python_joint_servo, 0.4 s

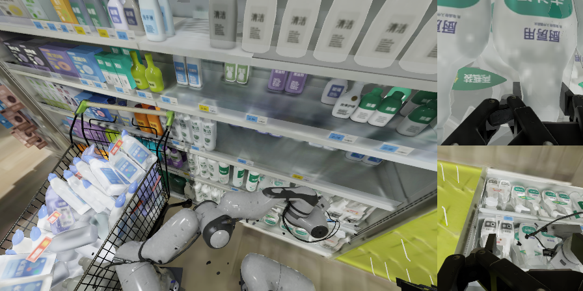R joints -22 -69 -48 -125 -28 87 -50, -16 -630 454, 40 -7 -91, 16 99 0, 88. L joints -48 64 -39 -61 105 117 -104, 448 -524 178, 84 -20 -50, 23 97 -1, 47. Camera -88 -55 1134, 68 3 -73, 3 -100 -1
right.servo_j([-0.377, -1.208, -0.829, -2.179, -0.490, 1.520, -0.871])
right.gripper.move(0.088)
left.servo_j([-0.842, 1.113, -0.680, -1.057, 1.827, 2.035, -1.817])
left.gripper.move(0.047)

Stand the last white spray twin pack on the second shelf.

right.gripper.move(0.089)
left.servo_j([-0.859, 1.190, -0.702, -0.944, 1.797, 2.056, -1.742])
left.gripper.move(0.008)
